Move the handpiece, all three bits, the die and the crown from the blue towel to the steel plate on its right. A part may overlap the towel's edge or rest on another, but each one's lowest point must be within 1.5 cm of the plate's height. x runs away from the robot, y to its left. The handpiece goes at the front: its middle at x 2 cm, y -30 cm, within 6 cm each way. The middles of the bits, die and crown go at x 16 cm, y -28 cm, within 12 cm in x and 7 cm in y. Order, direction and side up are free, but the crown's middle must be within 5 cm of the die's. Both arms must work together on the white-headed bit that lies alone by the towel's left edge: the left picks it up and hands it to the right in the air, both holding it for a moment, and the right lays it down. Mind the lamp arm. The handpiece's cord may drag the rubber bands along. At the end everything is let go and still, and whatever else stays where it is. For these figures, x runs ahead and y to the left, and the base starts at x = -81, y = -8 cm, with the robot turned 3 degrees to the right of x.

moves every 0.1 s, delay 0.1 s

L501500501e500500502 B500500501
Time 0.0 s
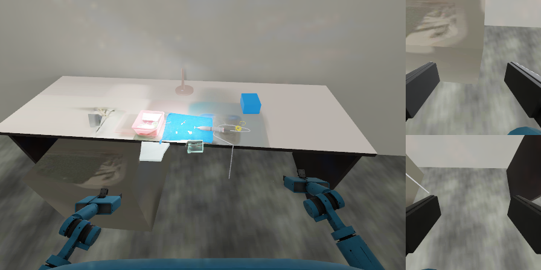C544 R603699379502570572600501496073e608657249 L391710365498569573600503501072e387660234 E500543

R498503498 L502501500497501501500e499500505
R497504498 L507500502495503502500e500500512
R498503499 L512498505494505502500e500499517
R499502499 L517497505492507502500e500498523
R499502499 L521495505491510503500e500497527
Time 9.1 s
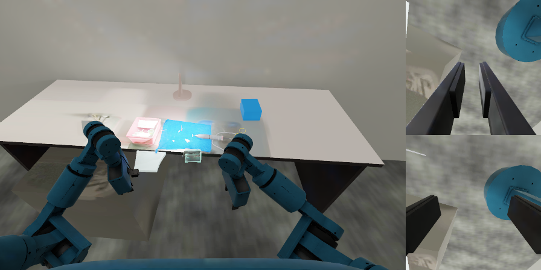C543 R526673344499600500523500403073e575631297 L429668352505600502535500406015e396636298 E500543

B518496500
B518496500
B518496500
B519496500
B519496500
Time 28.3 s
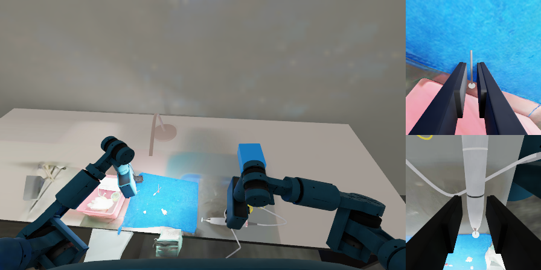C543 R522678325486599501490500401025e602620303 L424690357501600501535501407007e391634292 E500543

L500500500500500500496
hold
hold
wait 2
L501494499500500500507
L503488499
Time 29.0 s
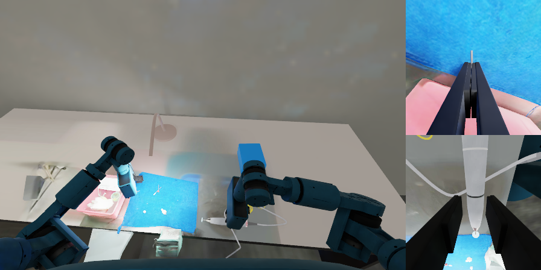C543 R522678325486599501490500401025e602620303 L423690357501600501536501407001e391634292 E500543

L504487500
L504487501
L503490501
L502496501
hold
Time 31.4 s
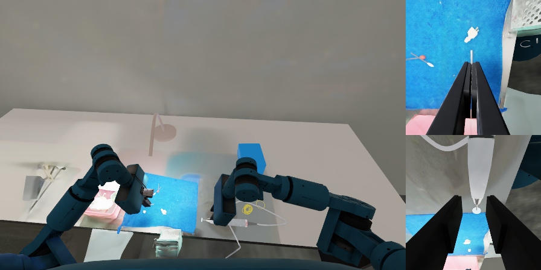C543 R503677327469595499495498400025e595622301 L447674335521598501498502400001e394641283 E500543

R412492512500496523500e454508485
R417490512501498522500e456507484
R431491510502499518500e461504484
R449493506502500514500e471503487
R471497503501500508500e483502492
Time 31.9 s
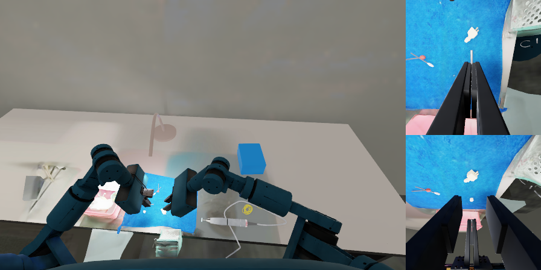C543 R461672335435576499501500400025e574625294 L446674335521598501498502400001e394641283 E500543

R490499501e493500497
hold
hold
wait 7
R495502500e496500499
R487505500500502500500e488497497
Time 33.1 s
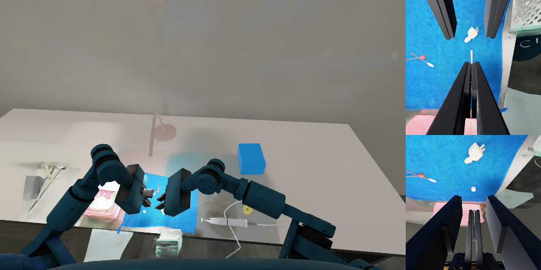C543 R455672335431573500501501400025e569625292 L446674335521598501498502400001e394641283 E500543

R485505499e487497497
R492502499e493498499
hold
hold
hold
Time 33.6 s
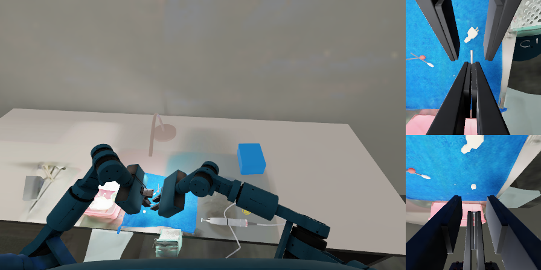C543 R451673335431573501499501400025e565625291 L446674335521598501498502400001e394641283 E500543

hold
R500500499500500500495
R501500500500500500495
R500500500500500500494
R500500500500500500494
R500500500500500500494
R500500500500500500494
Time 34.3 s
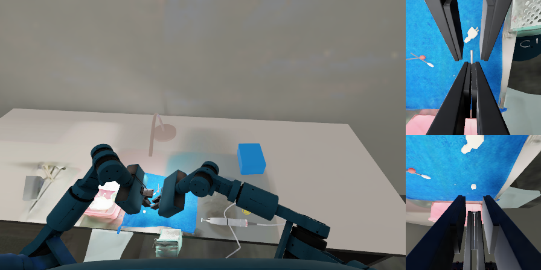C543 R451673335431573501499501400016e565625291 L446674335521598501498502400001e394641283 E500543

R500500500500500500494
R500500500500500500495
R500500500500500500495
R500500500500500500495
R500500500500500500495
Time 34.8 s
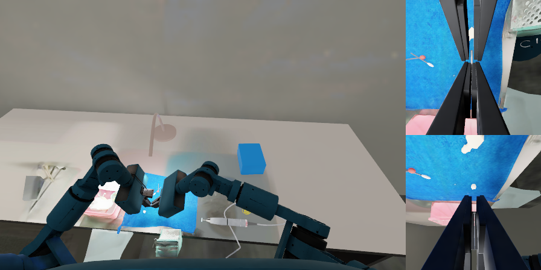C543 R451673335431573501499501400003e565625291 L446674335521598501498502400001e394641283 E500543

hold
hold
hold
R500500500500500500507
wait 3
L500500500500500500523
L501500500500500500523
L500500500500500500512
hold
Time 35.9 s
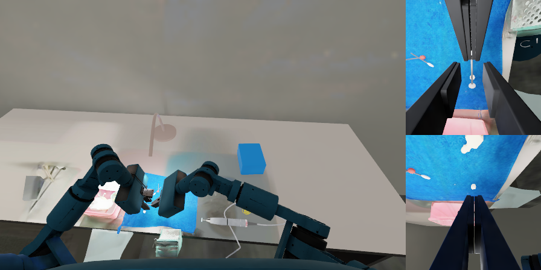C543 R451673335431573501499500400000e565625291 L446674335521598501498502400023e394641283 E500543

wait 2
L499494500
L498488500
L498490501
L499496501
hold
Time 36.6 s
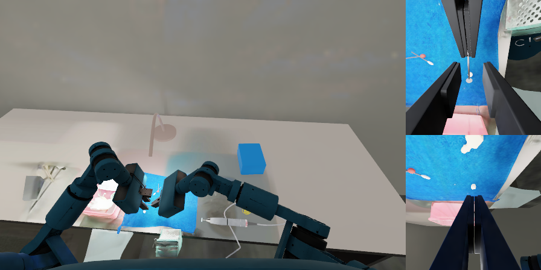C543 R451673335431573501499500400000e567625291 L446672334521598500498501400023e394640284 E500543

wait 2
R513502506499502500500e509505499
R548509521498507499500e532517495
R592516537497514498500e558529488
R626518545497520496500e575533479
R642516543499522494500e577529473
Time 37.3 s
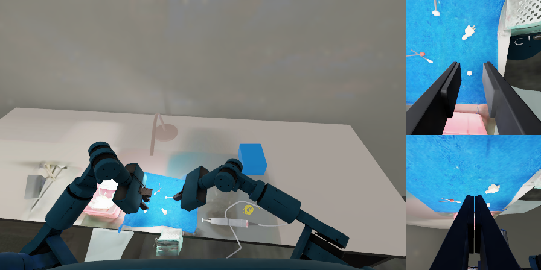C543 R478677346433574509485498401000e581632288 L446671334521598500498501400023e394640284 E500543

R631511532501520493500e567520472
R588506517501514495500e543511480
R535502506500505498500e516503492
R506500501
hold
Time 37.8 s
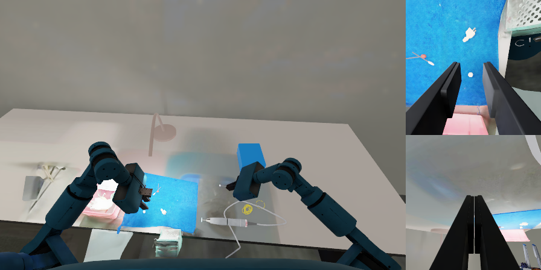C543 R526681358444579525461501408000e607641278 L446671334521598500498501400023e394640284 E500543

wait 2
R500505500
R499510500
R499510500
R500510499
R500509500
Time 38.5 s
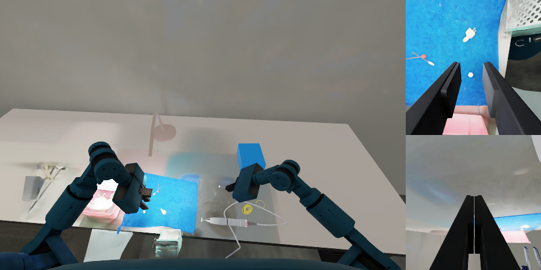C543 R525684358444579525461501408000e606641277 L446671334521598500498501400023e394640284 E500543

R499506500
R499503500
R500502500
R500501500500500500516
R500501500500500500516
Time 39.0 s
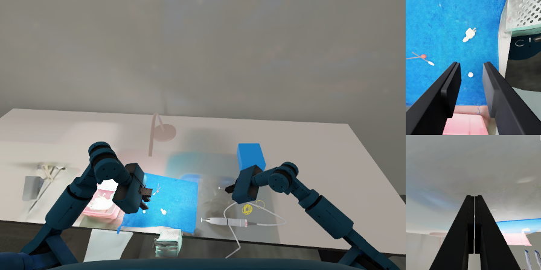C543 R525686358444579524461501408005e606642276 L446671334521598500498501400023e394640284 E500543

R500500500500500500507
hold
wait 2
R500494500
R500488500
R500489500
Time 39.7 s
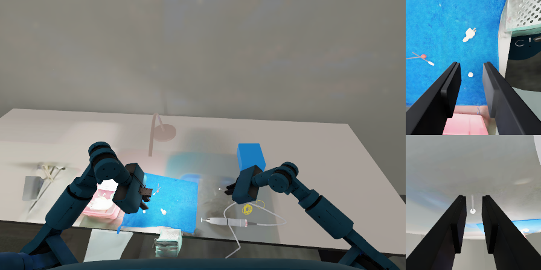C543 R525686358444579524461500408016e606642276 L446671334521598500498501400023e394640284 E500543

R500489500500500500513
R500488500500500500513
R500493501
R500498501
hold
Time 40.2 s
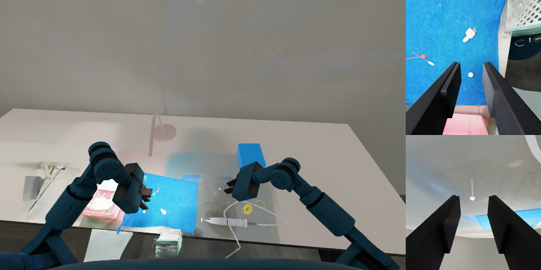C543 R525681358444579524461501408029e607641278 L446671334521598500498501400023e394640284 E500543

hold
R507496495e504501498
R523488483498500498500e514502493
R541480471496500495500e524502489
R554475463497500493500e531502485
R558475460498500492500e533501483
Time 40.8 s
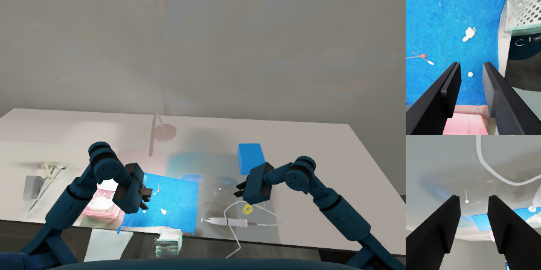C543 R537674348448583521462499408029e612641275 L446671334521598500498501400023e394640284 E500543

R552479465499500493500e529500485
R534487477500500495500e518500490
R513495491e507500496
R502499499
hold
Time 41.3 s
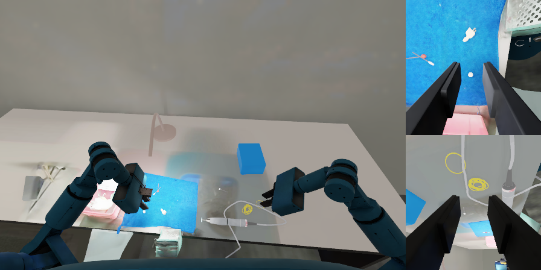C543 R555666336456588519461501408029e623642269 L446671334521598500498501400023e394641283 E500543

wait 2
L498513501500488497500e499510484
L489536503501467493500e498525455
L483540500500465494500e497526449
L490521496499485498500e499511475
L498505497
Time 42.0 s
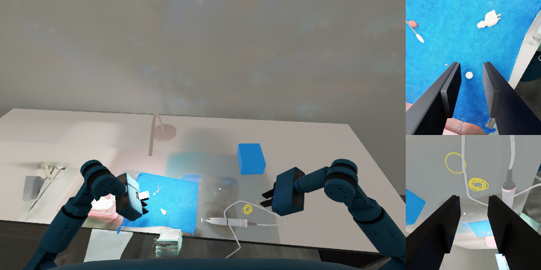C543 R555666336456588519462501408029e623642269 L442683335526596510535500406023e394648270 E500543

hold
hold
hold
L500505502e499500499
L500515504e498501496
L500517503e498502496
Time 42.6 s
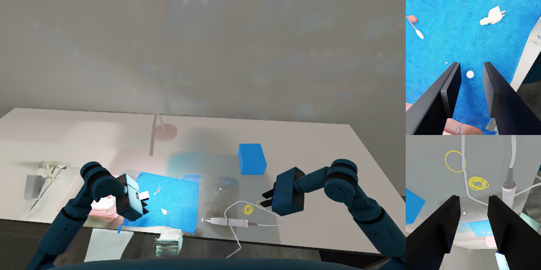C543 R555666336456588520461501408029e623642269 L442684336527596511535501406023e394648269 E500543

L499508501e499501498
hold
hold
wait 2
L499502499500500500495
L498504498500500500495
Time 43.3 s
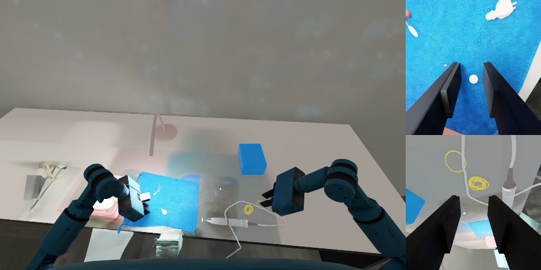C543 R555666336456588520461501408029e623642269 L442688337527596511535501406022e393648268 E500543

L498503498500500500494
L499501500500499500495
L500501500500500500494
L500500500500500500494
L500500500500500500495
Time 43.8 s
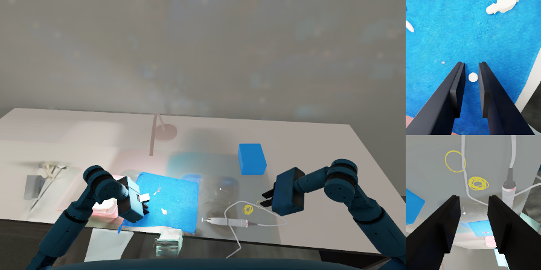C543 R555666336456588520461501408029e623642269 L441689336526596511536501407013e393649267 E500543

L500500500500500500495
L500500500500500500495
L500500500500500500495
L500500500500500500495
L500500500500500500495
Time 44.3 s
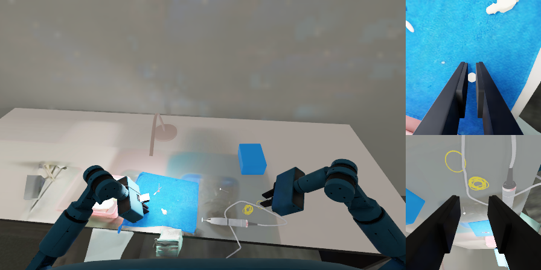C543 R555666336456588520461501408029e623642269 L441689336526596511536501407008e393649267 E500543

L500494500500500500507
L500488500
L500486501
L501486501
L501488500
L500494500
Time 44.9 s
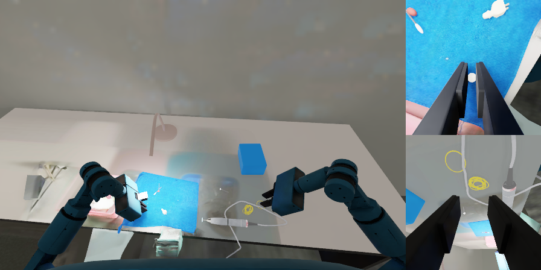C543 R555666336456588520461501408029e623642269 L441684335526596510536500407008e393648269 E500543

hold
hold
hold
L509500503e503499504
L533502511500501497500e511495513
L562502520501503494500e521491523
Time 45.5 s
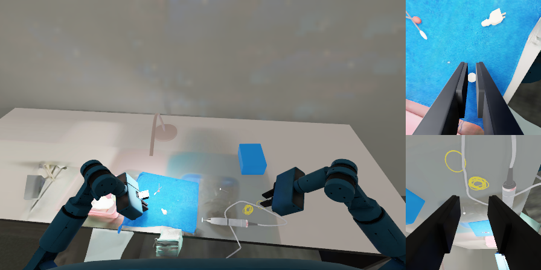C543 R555666336456588519462501408029e623642269 L444683337527596511536500407008e395647272 E500543

L582500523501504493500e528485531
L593498522502504493500e533480536
L594497518502504494500e535476536
L587497513502504496500e535474534
L573496510503503497500e531474528
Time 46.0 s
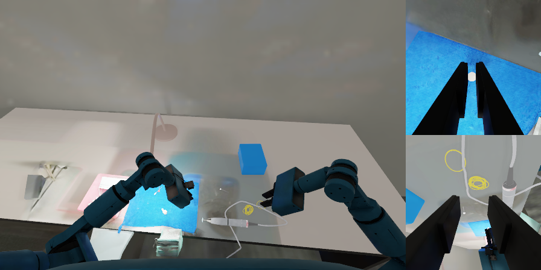C543 R555666336456588520461501408029e623642269 L491683348540591511530499405008e410638287 E500543

L553496507503502498500e524479521
L529498504e514487512
L510499502e505495504
L502499501
hold
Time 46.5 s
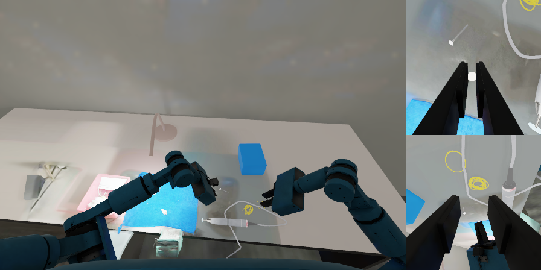C543 R555666336456588520461501408029e623642269 L510682350542590513528501404008e420630296 E500543

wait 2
L500506500
L500510500
L500510500
L500509500
L500509499
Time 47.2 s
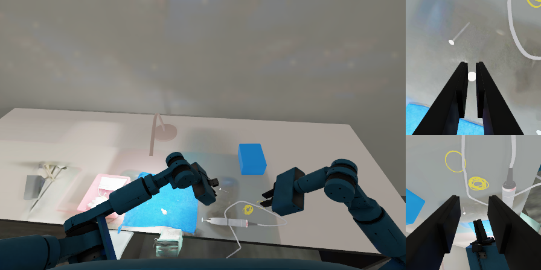C543 R555666336456588520461501408029e623642269 L511684351542590513528501404008e420630296 E500543

L500507499
L500504500
L500502500
L500501500500500499514
L500501500500500499510
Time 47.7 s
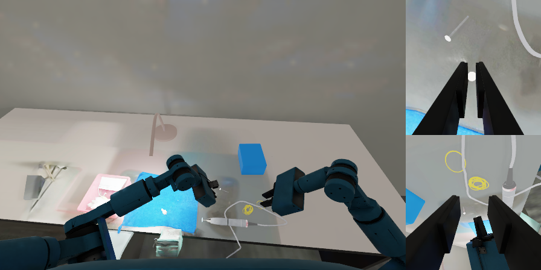C543 R555666336456588520461501408029e623642269 L511687351542590513528501404012e420631295 E500543

hold
hold
hold
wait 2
L500494500
L500488500
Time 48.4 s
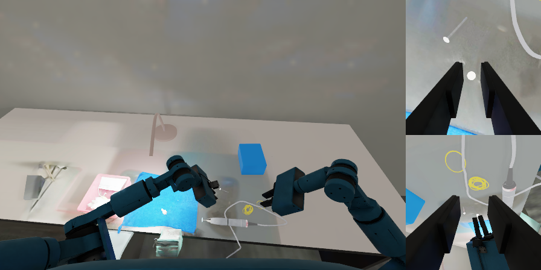C543 R555666336456588520461501408029e623642269 L511687351543589513527501404019e420631295 E500543

L500488500
L500489500500500500511
L500487501500500500511
L500492501
Le504501497
